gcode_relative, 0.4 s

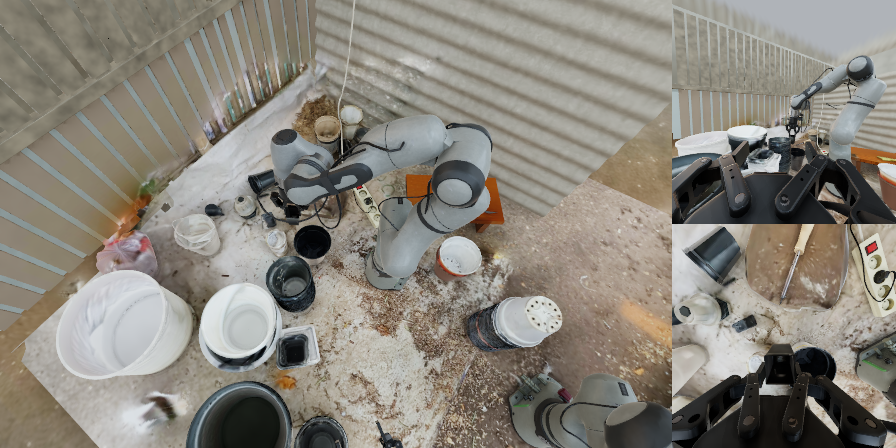R 152 -682 228, 8 4 -100, -69 73 -3, 48. L 435 -70 426, -32 -94 10, -95 32 1, 88. Camera 416 -161 1224, -31 -34 -89, -74 67 0

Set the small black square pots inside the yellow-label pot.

T1 G91 G1 X-2.5 Y48.7 Z3.8 A-0.8 B0.6 C25.2 S7.4
